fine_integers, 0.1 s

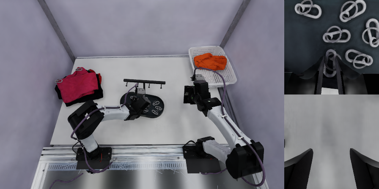R 286 -264 144, 73 -1 -69, 0 -100 1, 60. L 280 55 35, 72 -5 -69, -14 -99 -7, 18. Camera -177 13 955, 52 1 -86, -1 -100 -2
28594,-26431,14387,28761,75,12374,5957,28014,5549,3525,-28734,2373,-12269,1819

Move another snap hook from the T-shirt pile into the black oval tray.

28573,-26417,14362,28763,80,12373,6032,28227,5566,3428,-28469,2259,-12341,0
